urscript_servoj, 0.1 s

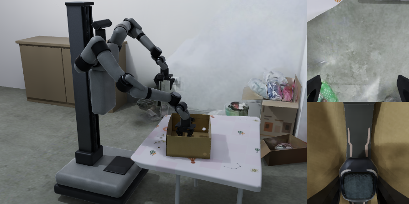R joints -45 11 -57 -61 -25 40 -66, 532 -85 19, 0 0 -100, 100 -8 0, 41. L joints -61 101 -81 -129 -4 19 -55, 266 349 171, 0 0 -100, -100 -2 0, 89. Camera 917 -1654 830, -32 88 -34, 94 34 0
servoj([-0.7832, 0.1843, -0.9871, -1.0575, -0.4347, 0.7031, -1.1557]) # right
rq_move(139) # right
servoj([-1.0712, 1.7682, -1.4051, -2.2585, -0.0683, 0.3279, -0.9518]) # left
rq_move(2) # left

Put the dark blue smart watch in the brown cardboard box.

servoj([-0.7845, 0.1833, -0.9797, -1.0522, -0.4358, 0.6984, -1.1578]) # right
rq_move(255) # right
rq_move(3) # left
